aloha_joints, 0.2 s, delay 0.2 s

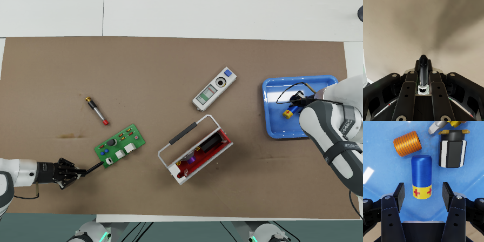R joints 1 12 -9 -117 2 129 38, 578 -481 65, 0 0 -100, -73 -69 0, 56. L joints -16 -19 31 -157 -29 117 -94, 315 397 52, -11 -64 -76, 72 47 -51, 13. Camera 440 -9 867, 11 1 -99, 1 -100 0
[-0.274, -0.332, 0.542, -2.733, -0.502, 2.036, -1.649, 0.15, 0.017, 0.206, -0.161, -2.047, 0.044, 2.246, 0.664, 0.63]

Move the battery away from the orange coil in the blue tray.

[-0.276, -0.337, 0.550, -2.764, -0.509, 2.059, -1.607, 0.00, 0.017, 0.206, -0.161, -2.047, 0.044, 2.247, 0.664, 0.64]
